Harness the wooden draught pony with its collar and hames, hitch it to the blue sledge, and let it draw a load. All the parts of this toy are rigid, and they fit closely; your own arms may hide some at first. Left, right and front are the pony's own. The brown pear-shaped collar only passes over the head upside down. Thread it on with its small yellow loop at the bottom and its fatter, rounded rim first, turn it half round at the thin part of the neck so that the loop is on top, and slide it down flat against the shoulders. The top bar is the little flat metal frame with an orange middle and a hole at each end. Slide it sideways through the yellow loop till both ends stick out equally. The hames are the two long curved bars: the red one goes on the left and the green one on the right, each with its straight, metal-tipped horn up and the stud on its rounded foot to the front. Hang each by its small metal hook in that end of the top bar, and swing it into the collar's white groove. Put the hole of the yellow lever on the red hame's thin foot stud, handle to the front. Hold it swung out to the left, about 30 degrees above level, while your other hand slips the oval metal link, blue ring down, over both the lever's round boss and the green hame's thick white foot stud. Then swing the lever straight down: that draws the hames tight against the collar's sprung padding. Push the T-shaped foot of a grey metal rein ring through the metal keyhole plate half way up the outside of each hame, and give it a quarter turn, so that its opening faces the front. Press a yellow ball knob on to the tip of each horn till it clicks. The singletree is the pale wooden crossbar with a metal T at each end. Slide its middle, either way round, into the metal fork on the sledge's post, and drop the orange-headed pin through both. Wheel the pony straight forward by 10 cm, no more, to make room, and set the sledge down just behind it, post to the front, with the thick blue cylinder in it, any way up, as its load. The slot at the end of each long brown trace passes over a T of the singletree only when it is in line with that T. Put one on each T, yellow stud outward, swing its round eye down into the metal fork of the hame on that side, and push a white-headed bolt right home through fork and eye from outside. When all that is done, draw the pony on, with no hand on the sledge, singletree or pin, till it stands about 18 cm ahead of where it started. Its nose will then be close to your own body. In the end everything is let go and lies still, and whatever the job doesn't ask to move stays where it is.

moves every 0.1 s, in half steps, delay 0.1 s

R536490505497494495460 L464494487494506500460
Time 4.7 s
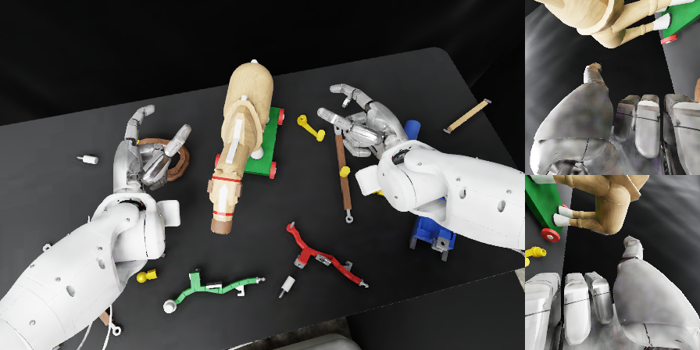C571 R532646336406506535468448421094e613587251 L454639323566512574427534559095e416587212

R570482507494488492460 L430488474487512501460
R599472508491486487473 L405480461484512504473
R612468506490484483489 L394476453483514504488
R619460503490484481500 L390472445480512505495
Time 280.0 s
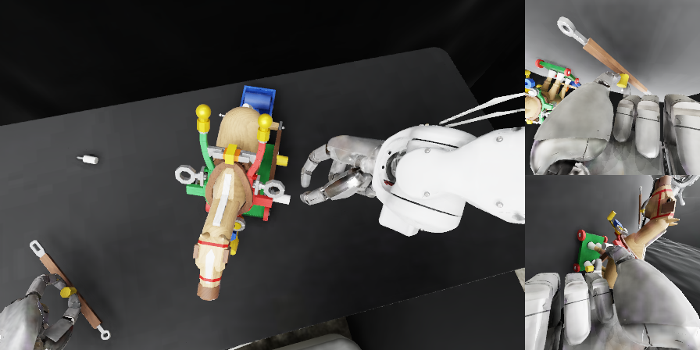C571 R519634293441574468486451414023e601536259 L410661251507591542429475566016e399565167

hold
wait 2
L510498535498500493490
L521494571494500484490
L533486597493502478490
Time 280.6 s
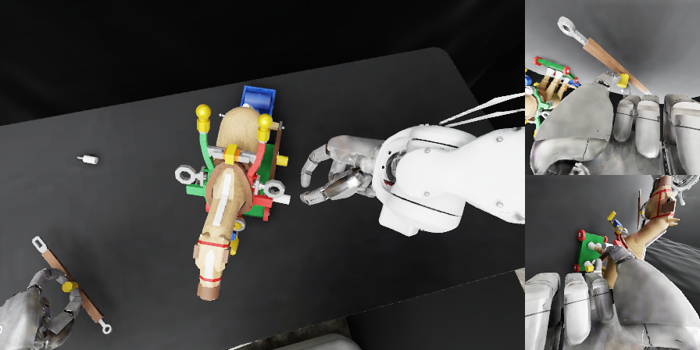C571 R519634293441574468486451414023e601536259 L411661256511591540427480565016e399566170

L537482608492502475490
L544478610491500471490
L547474609489498468490
L549470607490498467490
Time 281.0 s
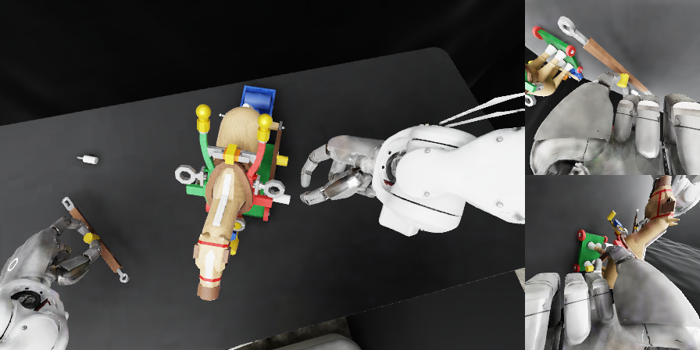C571 R519634293441574468486451414023e601536259 L418657278529590533425500566016e400567184

L552466606490498465490
L555464602489498460490
L558464599488496458490
L563464594487496455490
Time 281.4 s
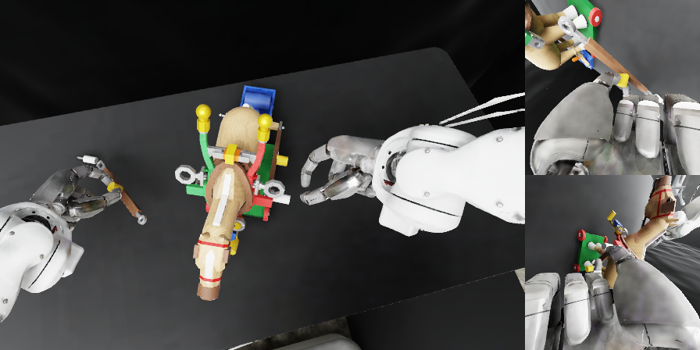C571 R519634293441574468486451414023e601536259 L428650301553580527427528562016e404569201

L567464593486496451490
L569466586486494449490
L569470577486494449490
L568476567486494449490e563522569
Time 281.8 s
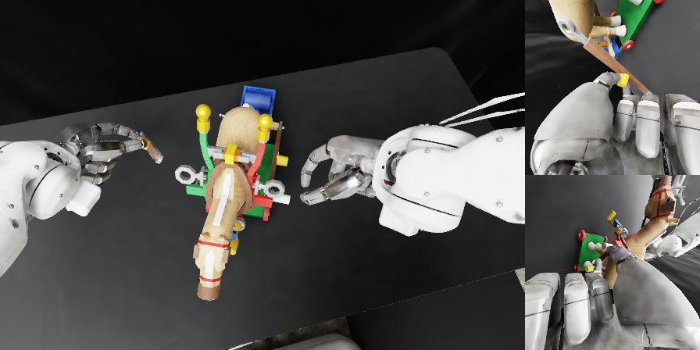C571 R519634293441574468486451414023e601536259 L441642321578558523440559554016e414574217

L572476557484494449490e570524565
L572476549486496451490
L569484538486496451490
L558490525487496460490
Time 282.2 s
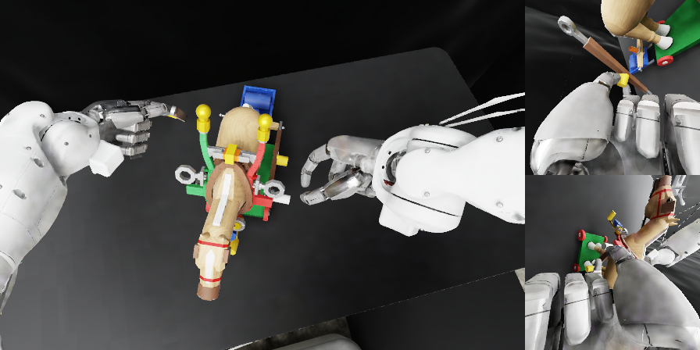C571 R519634293441574468486451414023e601536259 L454638333594526523466583544016e429580229

L550494515489498468490
L528498505496500483490
L510502501
hold
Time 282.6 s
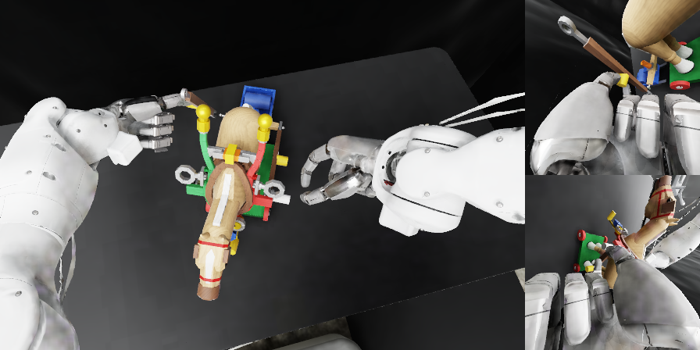C571 R519634293441574468486451414023e601536259 L462637336597509523482590539016e439585235

hold
hold
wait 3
L502500499
L507500498
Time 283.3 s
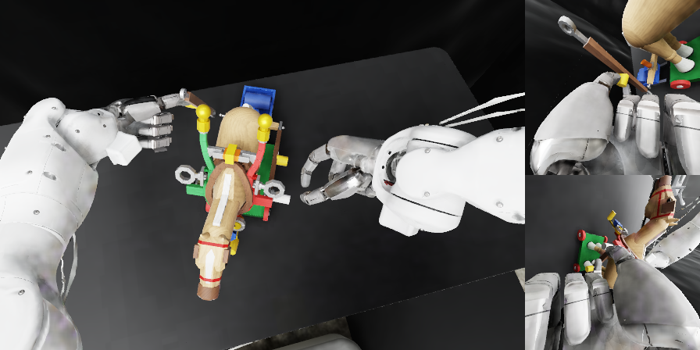C571 R519634293441574468486451414023e601536259 L462637336597509523482590539016e440585235

L504500499
L506500500
L507500498
L507500498
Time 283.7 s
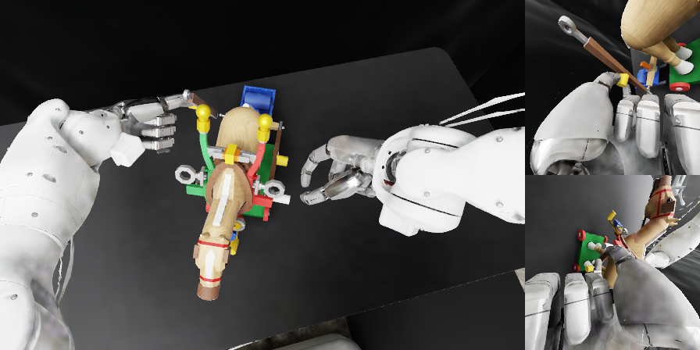C571 R519634293441574468486451414023e601536259 L463637335597509523483590539016e438585234

L504500499
L506498500
hold
Le501490504
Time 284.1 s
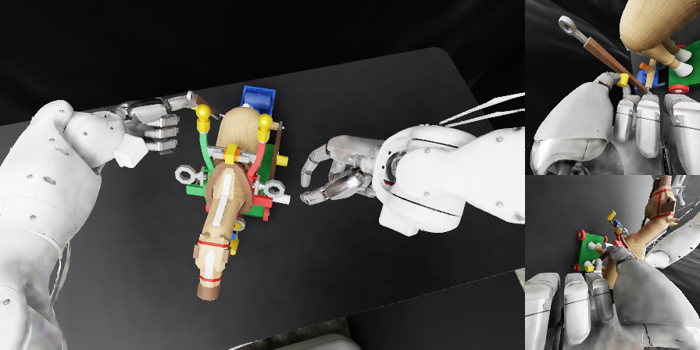C571 R519634293441574468486451414023e601536259 L465637335597509523483590539016e437585233

Le501490504
hold
hold
hold
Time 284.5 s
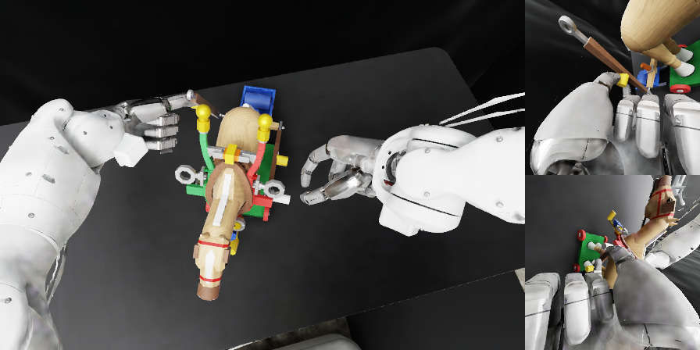C571 R519634293441574468486451414023e601536259 L465637335597509523482590539016e437584233

hold
hold
hold
hold
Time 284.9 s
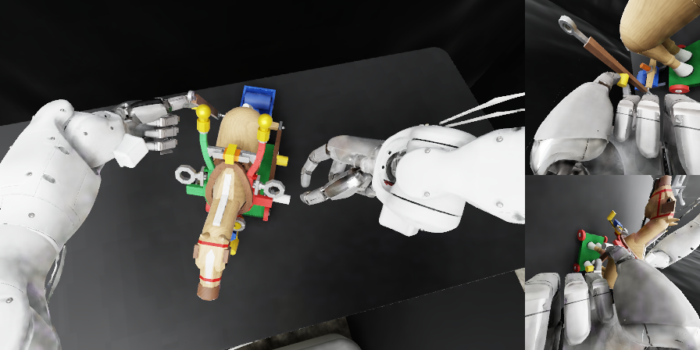C571 R519634293441574468486451414023e601536259 L465637335597509523482590539016e437583234

L502500499499500498490
L506500500
L506502500
L504502499
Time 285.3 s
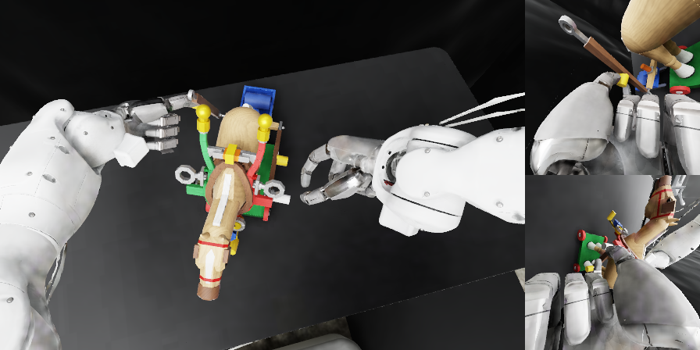C571 R519634293441574468486451414023e601536259 L465637335597508523483591539016e437583234

L505502497
L507502498
L506502500
hold
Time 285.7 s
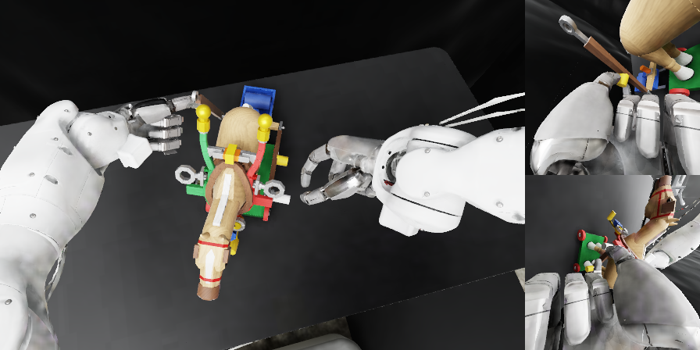C571 R519634293441574468486451414023e601536259 L467637335597508523483591539016e436583233

L502500499
L507500498e497486503
L506500500e499484506
hold
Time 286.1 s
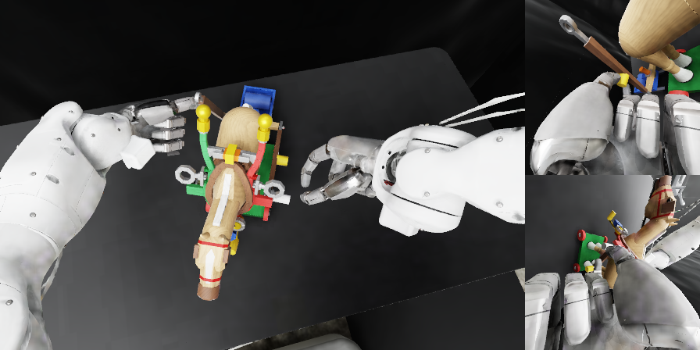C571 R519634293441574468486451414023e601536259 L468637334597508523483591538016e436582234

hold
hold
hold
hold
L499502487510494494490
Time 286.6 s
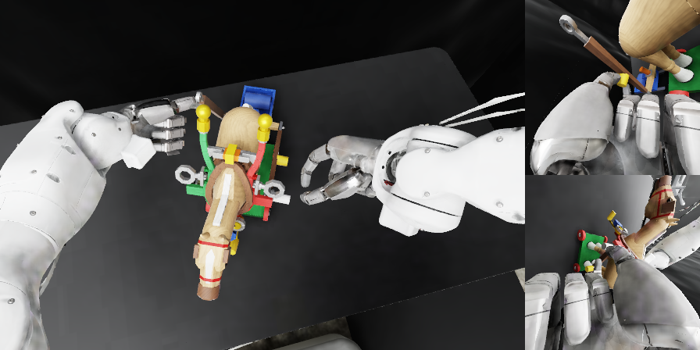C571 R519634293441574468486451414023e601536259 L468637334597508523483591539016e435581233

L498504477521490491490
L488512474522494493490
L492514475522498495490
L495512480517500496490
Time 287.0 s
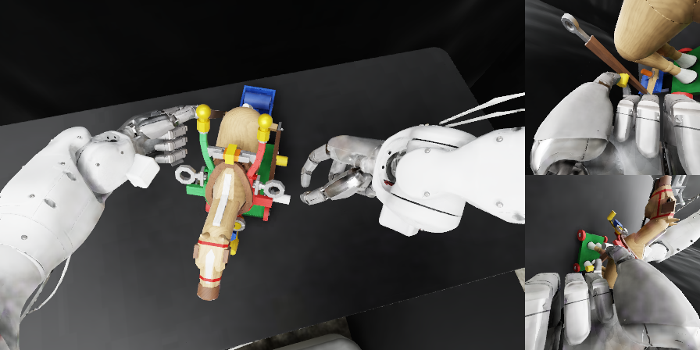C571 R519634293441574468486451414023e601536259 L467638330596499528486585551015e429583229

L496512483515500498490
L498512483517500498490
L496512484515500498490
L497512487513500497490
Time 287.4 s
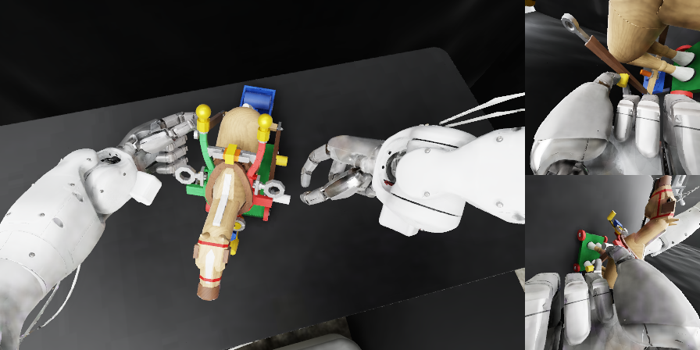C571 R519634293441574468486451414023e601536259 L467640327596494527488578561015e427586226

L499512487513500499490
L499510489511500499490
L498508491509500498490
L500508492509500498490
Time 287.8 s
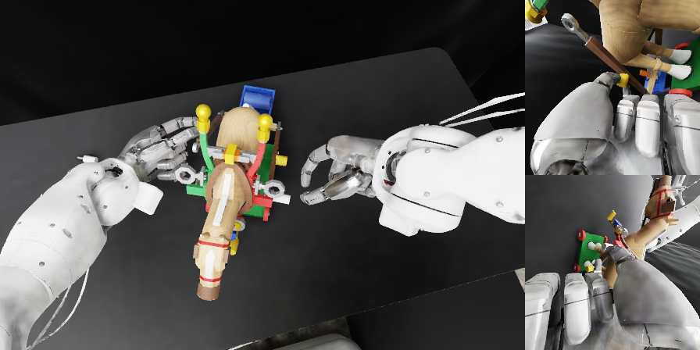C571 R519634293441574468486451414023e601536259 L466642324596490527488572568015e428588225

L498508491509500498490
L498508491509502498490
L500506494
L501506494504500499490
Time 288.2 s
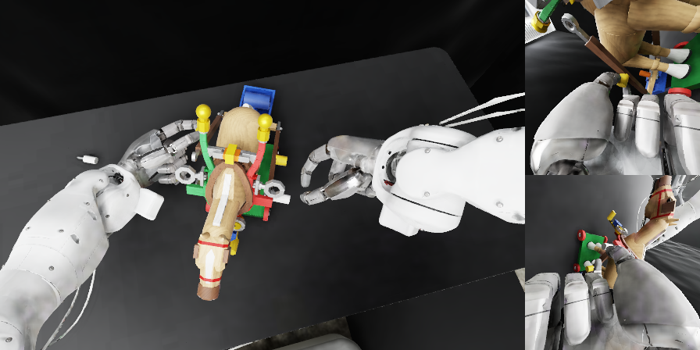C571 R519634293441574468486451414023e601536259 L466643323596487526490568573015e429591225

L501506494506500500490
L500508494506500500490
L500506494506500500490
L500506494504500499490
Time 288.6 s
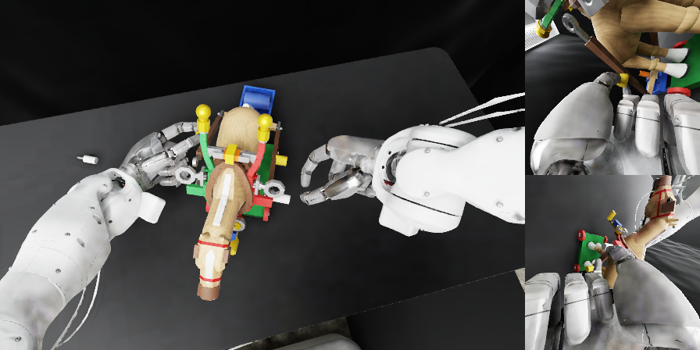C571 R519634293441574468486451414023e601536259 L466644322596486525490564576015e430593224

L499508496504500499490
L499508496506500500490
L501506494506500500490
L501506494507500498490
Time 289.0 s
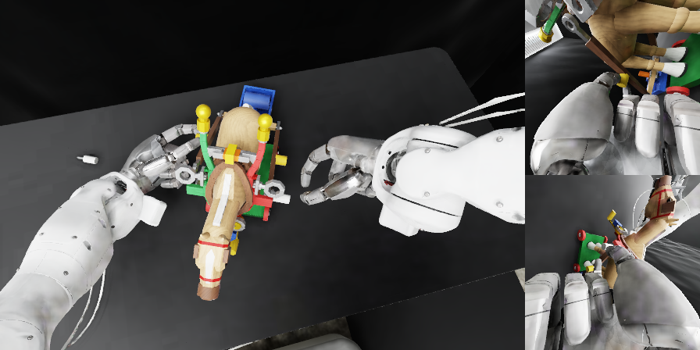C571 R519634293441574468486451414023e601536259 L466645321596484525490561578015e432594224

L500506494
L501504496
hold
hold
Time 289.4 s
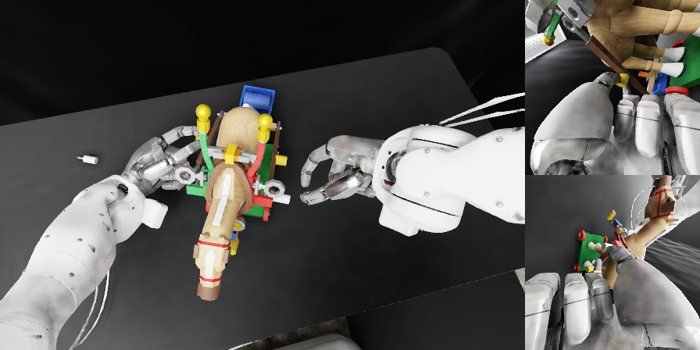C571 R519634293441574468486451414023e601536259 L466646320595483525490559580015e433596224

hold
L499504498503502503490
L497504495505502503490
L499504496
L499506496504500501490
L499506496506500501490
